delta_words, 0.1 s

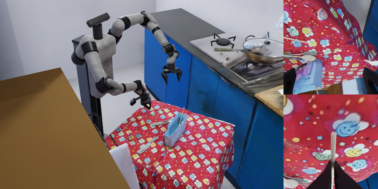R 52 1237 1644, 34 94 2, -2 -2 100, 3. L 218 1094 1760, 13 93 -34, 93 0 36, 89. Camera 1278, 0 56 83, 100 0 0

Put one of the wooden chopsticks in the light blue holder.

R up 7 near 6 tipnear 1 cw 1 close 3 L right 0 close 1
